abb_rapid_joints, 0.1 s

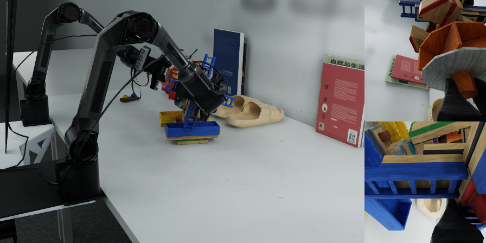R joints -7 110 -56 -79 -65 -33, 425 -150 150, 53 82 -19, 32 1 95, 31. L joints -10 108 -61 74 -59 23, 405 38 176, 38 -90 -19, -39 2 -92, 24. Camera -200 -1169 451, 44 84 -30, 89 -46 1
T_ROB_R: MoveAbsJ [-6.7,110.4,-55.6,-78.6,-65.4,-33.4], vmax, fine, tool0;
T_ROB_R: g_MoveTo 30.9;
T_ROB_L: MoveAbsJ [-10.1,108.2,-61.2,73.8,-58.7,22.9], vmax, fine, tool0;
T_ROB_L: g_MoveTo 24.0;

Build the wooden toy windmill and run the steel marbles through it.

T_ROB_R: MoveAbsJ [-5.5,109.8,-56.2,-76.6,-66.1,-32.8], vmax, fine, tool0;
T_ROB_R: g_MoveTo 0.0;
T_ROB_L: g_MoveTo 0.0;
